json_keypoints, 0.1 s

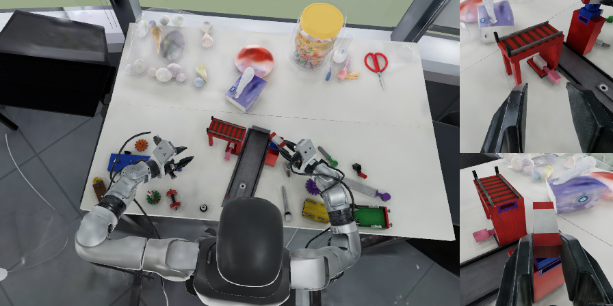R 363 -100 134, 66 71 -25, 74 -67 1, 20. L 296 178 158, 62 -69 -38, -74 -67 1, 31. Camera -41 37 993, 39 2 -92, 9 -100 2
{"right": {"points": [284.3, -185.9, 164.0, 348.2, -87.1, 133.3, 377.6, -113.9, 133.9]}, "left": {"points": [221.9, 260.2, 203.9, 277.5, 160.8, 158.4, 315.2, 195.2, 158.0]}}

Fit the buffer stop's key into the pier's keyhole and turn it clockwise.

{"right": {"points": [268.9, -168.5, 164.7, 352.5, -87.5, 132.7, 368.7, -108.5, 132.8]}, "left": {"points": [221.8, 260.2, 203.7, 277.1, 160.4, 158.4, 315.5, 195.4, 158.1]}}
